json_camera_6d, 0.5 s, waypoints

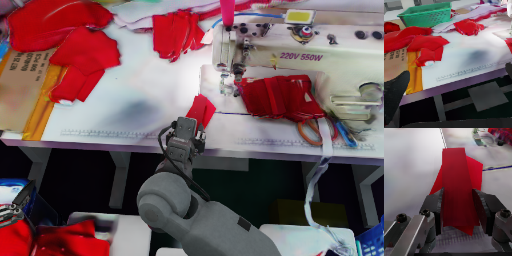R 6 -10 859, 21 -44 87, 97 21 -13, 34. L -344 82 631, 29 -66 69, 95 27 -14, 100. Camera 761, 0 -51 -86
{"right": {"position": [0.006, -0.010, 0.859], "rotation": [0.122, -0.873, -0.473, 0.970, 0.206, -0.129], "gripper": 0.034}, "left": {"position": [-0.344, 0.082, 0.631], "rotation": [0.094, -0.702, -0.706, 0.952, 0.271, -0.142], "gripper": 0.100}}

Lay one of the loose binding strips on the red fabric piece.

{"right": {"position": [0.006, -0.006, 0.873], "rotation": [0.146, -0.864, -0.483, 0.962, 0.237, -0.134], "gripper": 0.024}, "left": {"position": [-0.344, 0.082, 0.631], "rotation": [0.094, -0.702, -0.706, 0.952, 0.271, -0.142], "gripper": 0.100}}
